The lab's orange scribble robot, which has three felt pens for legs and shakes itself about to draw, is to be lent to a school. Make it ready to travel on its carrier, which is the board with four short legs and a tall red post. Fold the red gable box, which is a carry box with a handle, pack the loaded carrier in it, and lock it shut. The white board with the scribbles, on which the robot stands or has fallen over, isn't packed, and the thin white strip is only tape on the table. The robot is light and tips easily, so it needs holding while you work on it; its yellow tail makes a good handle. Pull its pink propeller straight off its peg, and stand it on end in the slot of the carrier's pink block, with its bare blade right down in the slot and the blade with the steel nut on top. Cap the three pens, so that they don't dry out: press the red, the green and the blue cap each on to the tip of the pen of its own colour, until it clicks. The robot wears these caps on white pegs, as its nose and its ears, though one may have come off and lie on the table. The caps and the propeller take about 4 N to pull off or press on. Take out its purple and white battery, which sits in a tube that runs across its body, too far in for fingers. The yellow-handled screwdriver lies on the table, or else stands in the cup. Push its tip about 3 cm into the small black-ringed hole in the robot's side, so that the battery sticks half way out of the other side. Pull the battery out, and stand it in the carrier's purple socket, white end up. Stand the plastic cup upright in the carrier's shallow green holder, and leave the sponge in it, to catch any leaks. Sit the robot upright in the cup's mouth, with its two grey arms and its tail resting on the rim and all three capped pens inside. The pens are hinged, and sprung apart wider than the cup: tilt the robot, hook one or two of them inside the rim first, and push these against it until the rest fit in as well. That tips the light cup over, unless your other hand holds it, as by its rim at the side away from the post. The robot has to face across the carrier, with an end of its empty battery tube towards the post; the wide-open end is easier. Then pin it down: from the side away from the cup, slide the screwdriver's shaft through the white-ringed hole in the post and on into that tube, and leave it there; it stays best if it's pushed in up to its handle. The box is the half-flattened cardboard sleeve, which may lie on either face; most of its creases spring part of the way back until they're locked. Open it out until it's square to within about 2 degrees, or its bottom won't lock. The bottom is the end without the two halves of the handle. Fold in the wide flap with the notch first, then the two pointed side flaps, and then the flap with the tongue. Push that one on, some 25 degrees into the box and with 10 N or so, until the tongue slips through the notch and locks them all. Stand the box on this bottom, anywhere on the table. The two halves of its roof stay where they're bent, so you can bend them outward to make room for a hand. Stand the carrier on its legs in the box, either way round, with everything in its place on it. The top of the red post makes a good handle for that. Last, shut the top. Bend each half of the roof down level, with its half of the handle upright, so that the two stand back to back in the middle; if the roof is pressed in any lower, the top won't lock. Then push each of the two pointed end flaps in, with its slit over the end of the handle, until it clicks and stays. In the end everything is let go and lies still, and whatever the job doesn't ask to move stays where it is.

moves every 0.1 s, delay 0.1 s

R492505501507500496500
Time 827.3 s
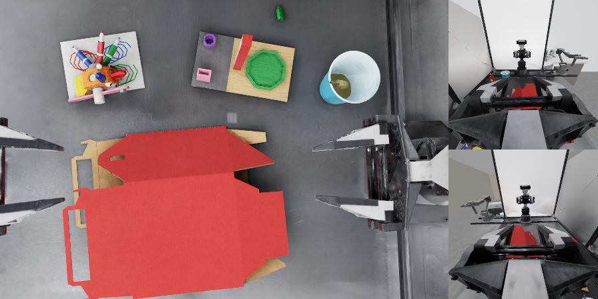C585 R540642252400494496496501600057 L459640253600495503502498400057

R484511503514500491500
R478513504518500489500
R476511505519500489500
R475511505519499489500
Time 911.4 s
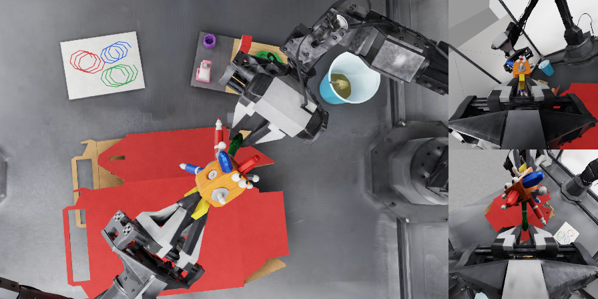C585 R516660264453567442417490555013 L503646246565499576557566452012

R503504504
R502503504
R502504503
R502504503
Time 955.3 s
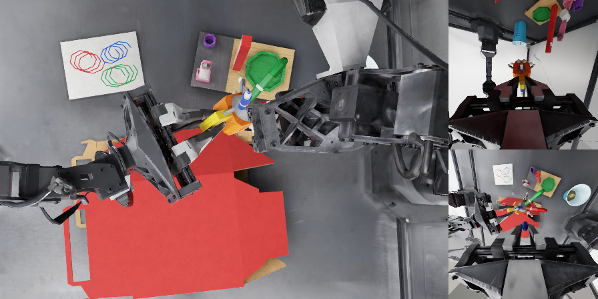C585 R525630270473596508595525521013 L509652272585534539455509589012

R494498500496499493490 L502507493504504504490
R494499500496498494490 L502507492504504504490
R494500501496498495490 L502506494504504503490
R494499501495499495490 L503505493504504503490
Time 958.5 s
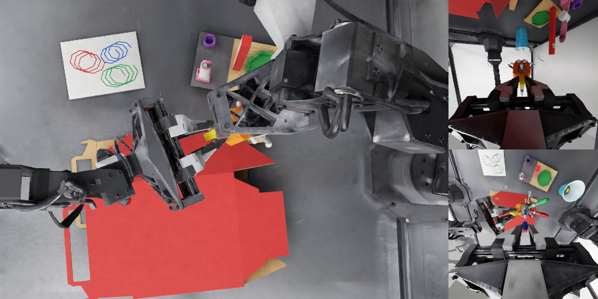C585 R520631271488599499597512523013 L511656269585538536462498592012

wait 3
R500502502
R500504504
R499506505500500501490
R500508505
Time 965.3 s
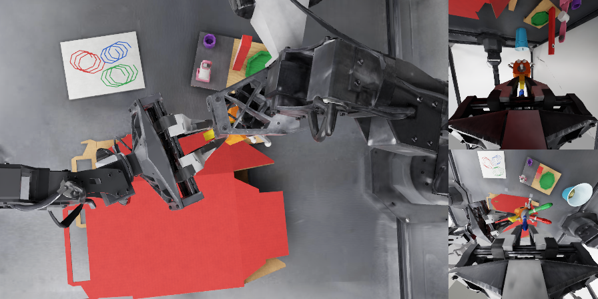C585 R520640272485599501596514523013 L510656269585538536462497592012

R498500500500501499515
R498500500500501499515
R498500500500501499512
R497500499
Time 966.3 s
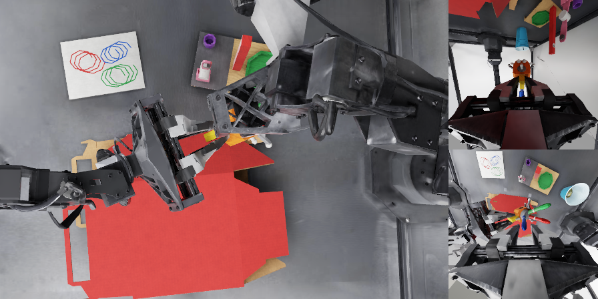C585 R520637272487599501597513523027 L511656269585538536462498592012

R513474522500492504500
R510484521499494504500
R515489524499493505500
R518494526500488507500
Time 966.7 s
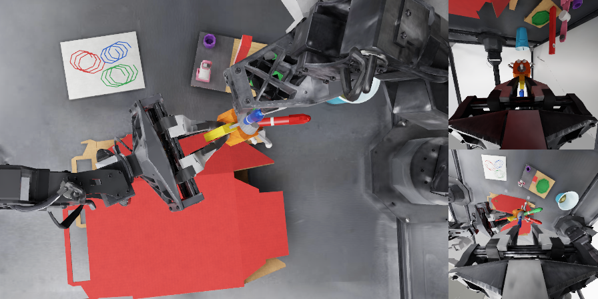C585 R524630278484599499594515531027 L511656269585538536462498592012

R520497528500488507500
R524503528499488507500
R526508525499485507500
R520506518499488506500
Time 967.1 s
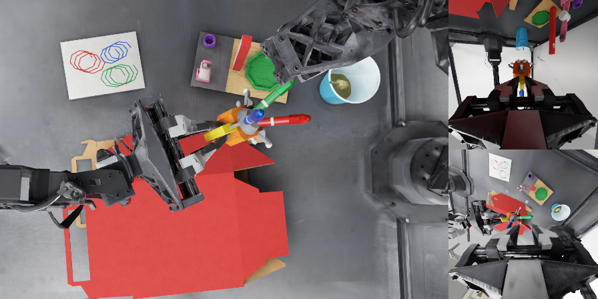C585 R532630288477597496585522547027 L511656269585538536462498592012

R521511515499488506500
R524517512499484508500
R518513509499489506500
R518517507499489507500
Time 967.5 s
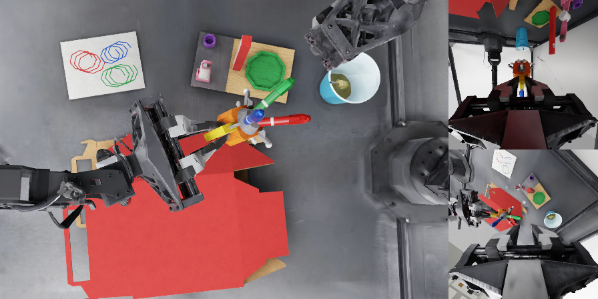C585 R541634294470595492574528562027 L511656269585538536462498592012

R519524503499484508500
R522530502499482511500
R522532501499483512500
R519534498500483513500
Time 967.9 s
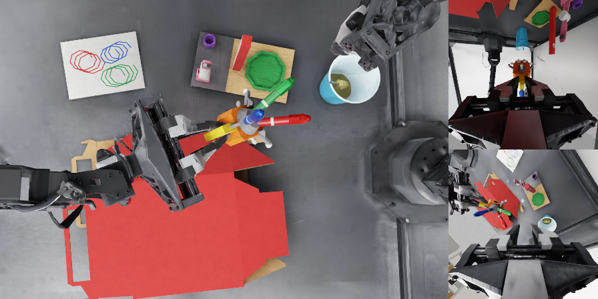C585 R549643295463592486556534576027 L511656269585538536462498592012

R517535496500484513500
R515536494501485514500
R513535493502485514500
R511534494504486514500
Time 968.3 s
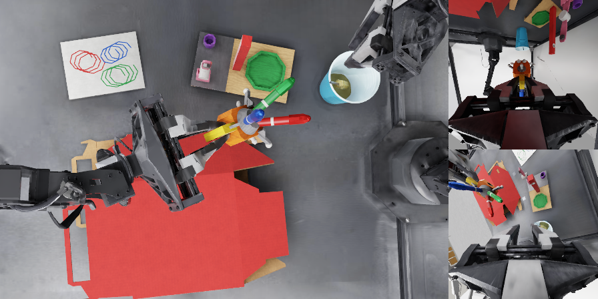C585 R556655294453586480531537588027 L511656269585538536462498592012

R509533494505487514500
R508533495507487515500
R507530496508488515500
R506528498509489514500
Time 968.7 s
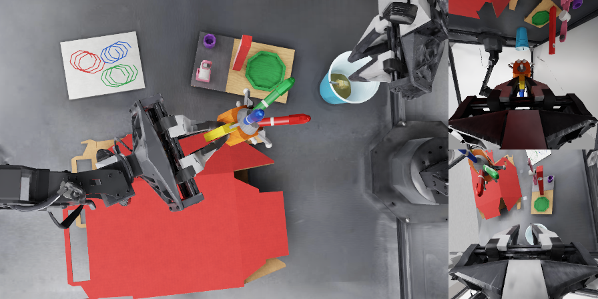C585 R561667292443580479507530595027 L511656269585538536462498592012

R506526499509491512500
R503517500505495509500
R502514500504496507500
R501513500505495507500
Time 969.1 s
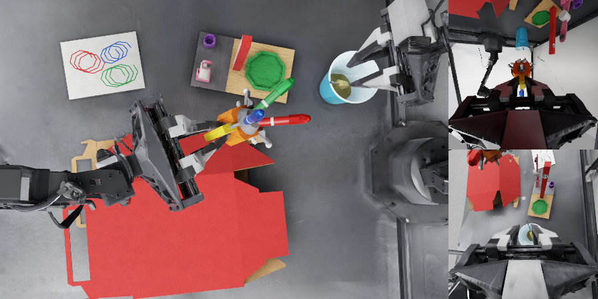C585 R564675292436575482492516598027 L511656269585538536462498592012

R502513501506495507500
R501509501503497505500
R500508501502498505500
R500507502503498505500
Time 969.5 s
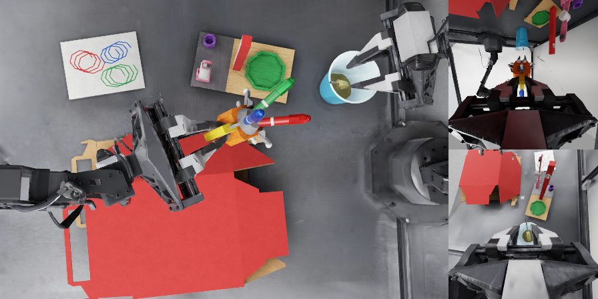C585 R565678293433573485484505599027 L511656269585538536462498592012

R500508502503498505500
R501508502503497505500
R500508502503497505500
R500506501500499504500
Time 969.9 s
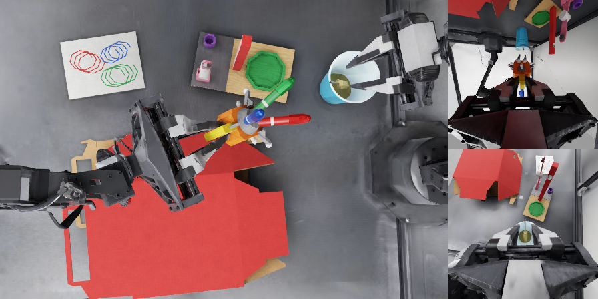C585 R566681293431571488478496598027 L511656269585538536462498592012

R498504500498501502500
R498503500496501502500
R497502500496501502500
R497502499496501502500
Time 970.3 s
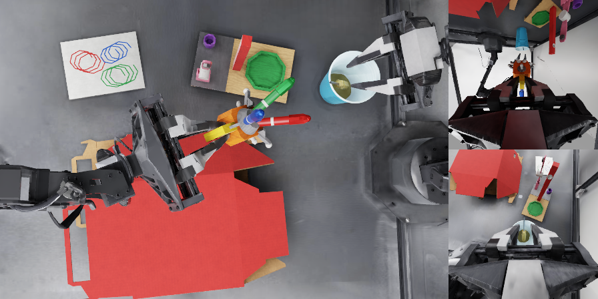C585 R566682294430571489478493597027 L511656269585538536462498592012

R498502499496501501500
R498502500496501501500
R498502500496501501500
R498501500496501501500
R498501500496501501500
R498501500496501501500
R497501500496501502500
R497501500496501502500
R498501500497501501500
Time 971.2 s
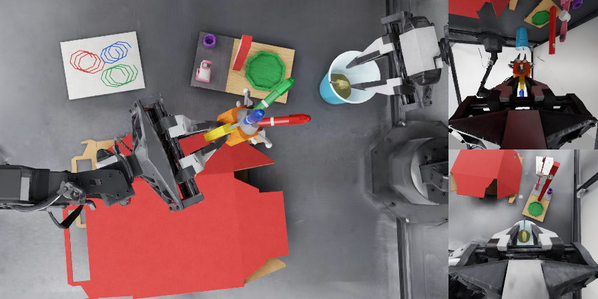C585 R566682293430570488478494597027 L511656269585538536462498592012

hold
hold
hold
hold
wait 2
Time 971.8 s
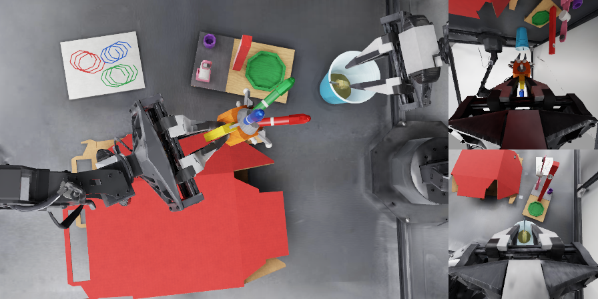C585 R566682293429570488478495597027 L511656269585538536462498592012

hold
hold
hold
R494505499500500500493
R490509498499501500493
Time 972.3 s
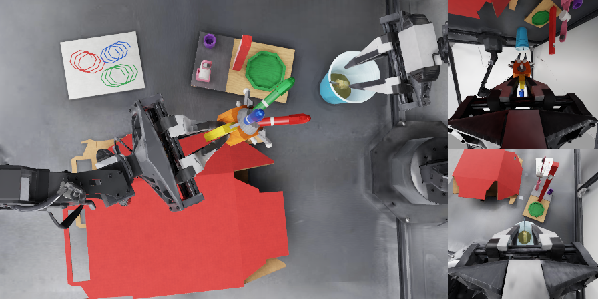C585 R566682294429569487479496598026 L511656269585538536462498592012

R489511496
R490510496
R491509496
R492508496
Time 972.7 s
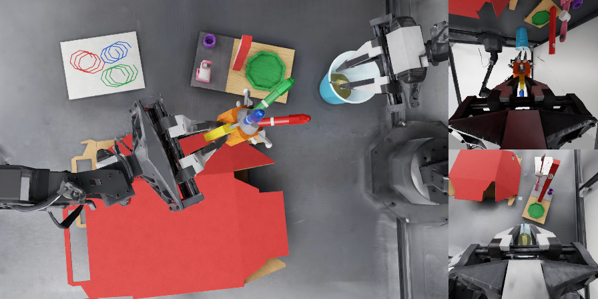C585 R562685293429569488480497598021 L511656269585538536462498592012

R494506496
R495506497
R495507497
R494507496
